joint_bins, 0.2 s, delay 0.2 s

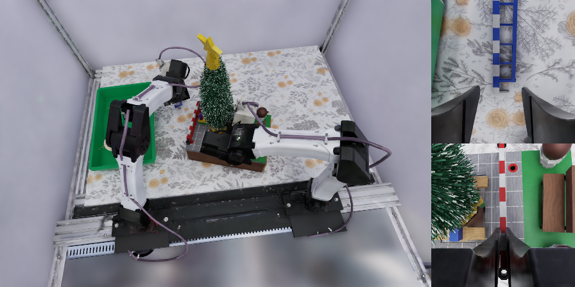R joints 68 93 74 -62 57 84, 226 -57 164, 81 -22 -54, -30 -95 -7, 7. L joints -22 123 94 -29 -22 -31, 491 163 57, 61 17 -78, 27 -96 0, 54. Camera -167 44 881, 46 -3 -89, -11 -99 -2

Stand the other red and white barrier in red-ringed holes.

128 128 129 128 128 128 0 128 127 128 127 129 128 162
